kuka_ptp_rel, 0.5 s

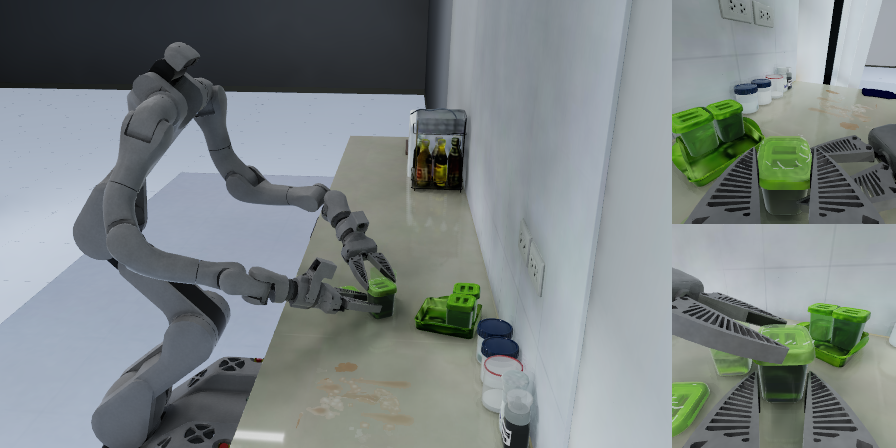R joints -68 -33 -5 -100 23 -6 20, 562 -184 43, 81 47 -34, 50 -87 0, 62. L joints 39 6 24 -88 4 24 -39, 584 -160 95, 46 -80 -38, -87 -50 0, 72. Camera 643 -1827 873, -10 93 -34, 99 11 0

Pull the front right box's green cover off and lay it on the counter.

R: PTP_REL {A1 0.00, A2 0.06, A3 0.01, A4 -0.08, A5 0.00, A6 0.04, A7 -0.06}
R: GRIP(21.3)
L: PTP_REL {A1 -0.32, A2 0.16, A3 -0.38, A4 -6.18, A5 0.14, A6 6.39, A7 -0.93}
L: GRIP(67.7)
